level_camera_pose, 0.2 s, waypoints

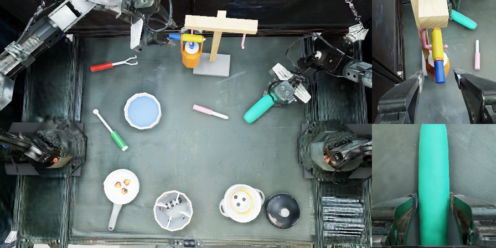R 276 825 182, -40 85 -34, -65 -1 76, 41. L -53 617 317, 79 61 -8, -9 -1 -100, 42. Camera 843, -3 99 11, 100 3 0
R569706296460585466435499576041 L487654329579561492491499400042

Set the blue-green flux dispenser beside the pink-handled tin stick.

R569706296460585466435499576000 L486653329579561492491499400042
